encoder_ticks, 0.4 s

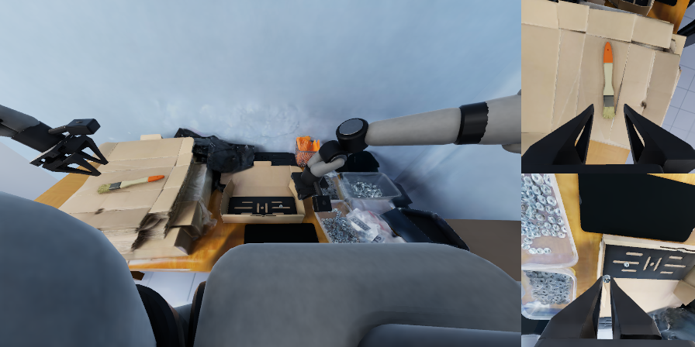R joints -82 50 -91 -111 -35 -38 -49, 360 -80 92, -1 10 -99, -13 99 10, 11. L joints -82 85 -83 -62 32 -21 -83, 367 524 231, 11 -35 -93, -96 -29 0, 47. Torso joints 619. Base. Camera 63 61 515, 70 0 -72, 0 -100 0
1111,2622,1014,784,1651,1620,1489,11,1111,3014,1105,1343,2418,1808,1104,47,619,0,0,2048

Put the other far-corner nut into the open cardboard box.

1148,2455,1047,838,1736,1750,1407,4,1111,3014,1105,1343,2418,1808,1104,48,619,0,0,2048
